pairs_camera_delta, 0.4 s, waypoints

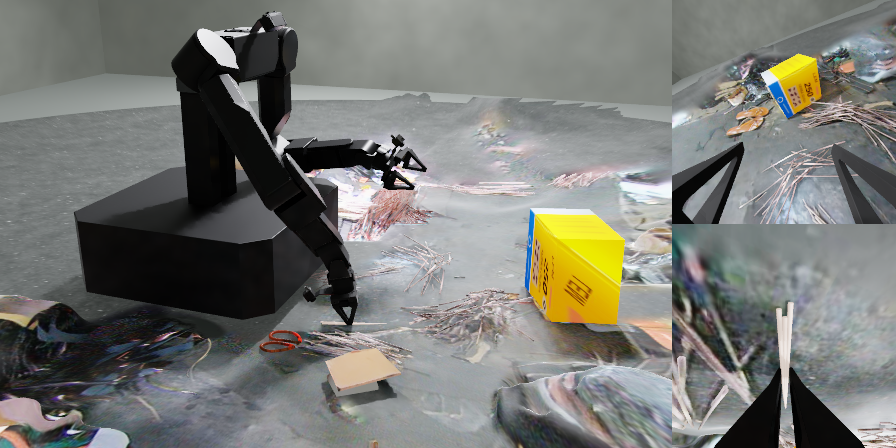R 34 254 1866, 17 93 32, 4 -34 94, 9. L 237 -137 2074, 87 45 -18, -44 56 -70, 99. Camera 893, 0 -94 -34

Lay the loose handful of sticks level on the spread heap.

R: position x=-1 y=-14 z=-4 rotation rx=+0.1 ry=+0.0 rz=+0.0 grip=-9 | L: position x=-1 y=+6 z=-1 rotation rx=+2.1 ry=+2.5 rz=+3.2 grip=-1
